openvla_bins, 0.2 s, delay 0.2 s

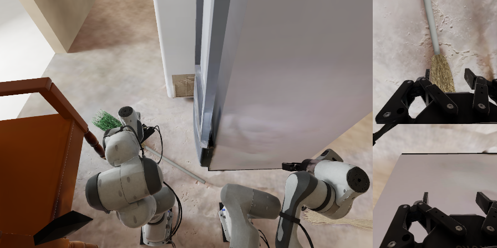R 487 184 889, 1 8 100, -100 2 0, 87. L -294 93 1216, -3 45 89, -68 64 -35, 67. Camera 1238, -2 -54 -84

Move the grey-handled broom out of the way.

128 128 128 128 128 128 255 126 129 134 126 126 122 175
